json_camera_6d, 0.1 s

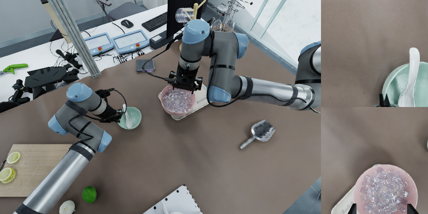R 107 -78 713, 0 49 87, -96 -25 14, 87. L -234 76 815, 23 42 88, 93 -35 -7, 5. Camera 799, 0 -49 -87
{"right": {"position": [0.107, -0.078, 0.713], "rotation": [-0.282, 0.834, -0.474, -0.959, -0.246, 0.139], "gripper": 0.087}, "left": {"position": [-0.234, 0.076, 0.815], "rotation": [-0.274, -0.837, 0.474, 0.935, -0.348, -0.075], "gripper": 0.005}}

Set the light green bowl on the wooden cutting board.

{"right": {"position": [0.107, -0.078, 0.713], "rotation": [-0.283, 0.834, -0.474, -0.959, -0.245, 0.141], "gripper": 0.088}, "left": {"position": [-0.234, 0.067, 0.799], "rotation": [-0.272, -0.837, 0.475, 0.935, -0.347, -0.075], "gripper": 0.000}}
